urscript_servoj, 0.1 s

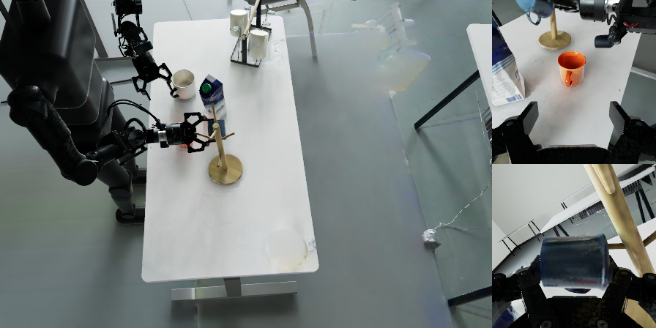R joints 14 -5 35 75 57 33 29, 470 -127 165, 99 13 -8, 7 -86 -51, 73. L joints -54 37 21 -110 118 9 19, 264 60 126, 42 -72 -56, -87 -50 0, 88. Camera 562 -919 1443, 1 46 -89, 100 -3 0
servoj([0.2530, -0.0859, 0.6165, 1.3077, 0.9931, 0.5686, 0.5110]) # right
rq_move(47) # right
servoj([-0.9407, 0.6513, 0.3744, -1.9222, 2.0563, 0.1592, 0.3298]) # left
rq_move(3) # left

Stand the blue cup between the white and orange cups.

servoj([0.2632, -0.1174, 0.5935, 1.3873, 0.9792, 0.5314, 0.4918]) # right
rq_move(162) # right
rq_move(1) # left
